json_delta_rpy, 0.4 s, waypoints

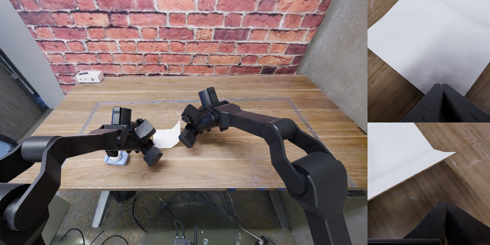R 528 28 40, 38 57 -73, 87 -50 5, 0. L 467 164 23, 49 -41 -77, -74 -66 -12, 0. Camera 83 35 547, 69 0 -72, -1 -100 -1

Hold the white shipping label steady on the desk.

{"right": {"position": {"x": -1.3, "y": 6.1, "z": -3.8}, "rotation": {"roll": 0.1, "pitch": -0.2, "yaw": 0.4}}, "left": {"position": {"x": -0.4, "y": -0.7, "z": -5.0}, "rotation": {"roll": -0.4, "pitch": 0.4, "yaw": 0.4}}}
